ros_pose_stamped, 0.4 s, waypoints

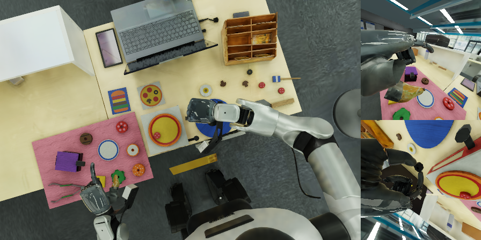R 400 -38 141, 13 9 -99, 36 92 13, 20, tips 28 112 124, 18 138 134, 2 107 74, -20 110 78, -39 109 74. L 324 338 190, 69 -27 -67, -70 -47 -53, 96, tips 56 -84 126, 70 -188 119, 28 -105 68, 7 -114 72, -12 -119 68. Camera 348 44 1263, 6 -2 -100, -34 -94 0
right_pose: {position: {x: 0.4002, y: -0.0377, z: 0.1405}, orientation: {x: 0.186, y: 0.979, z: 0.055, w: 0.056}}
right_gripper: {position: 0.0196}
right_thumb: {thumb_x: 0.0283, thumb_y: 0.1121, thumb_z: 0.1240}
right_index: {index_x: 0.0180, index_y: 0.1384, index_z: 0.1338}
right_middle: {middle_x: 0.0020, middle_y: 0.1071, middle_z: 0.0742}
right_ring: {ring_x: -0.0195, ring_y: 0.1101, ring_z: 0.0777}
right_little: {little_x: -0.0395, little_y: 0.1087, little_z: 0.0743}
left_pose: {position: {x: 0.3241, y: 0.3377, z: 0.1900}, orientation: {x: -0.760, y: 0.508, z: -0.396, w: 0.087}}
left_gripper: {position: 0.0960}
left_thumb: {thumb_x: 0.0557, thumb_y: -0.0836, thumb_z: 0.1263}
left_index: {index_x: 0.0704, index_y: -0.1879, index_z: 0.1192}
left_middle: {middle_x: 0.0284, middle_y: -0.1051, middle_z: 0.0675}
left_ring: {ring_x: 0.0073, ring_y: -0.1142, ring_z: 0.0720}
left_little: {little_x: -0.0124, little_y: -0.1193, little_z: 0.0681}

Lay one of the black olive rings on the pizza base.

right_pose: {position: {x: 0.3701, y: 0.0739, z: 0.1270}, orientation: {x: -0.024, y: 0.991, z: 0.073, w: 0.108}}
right_gripper: {position: 0.0005}
right_thumb: {thumb_x: 0.0282, thumb_y: 0.1121, thumb_z: 0.1240}
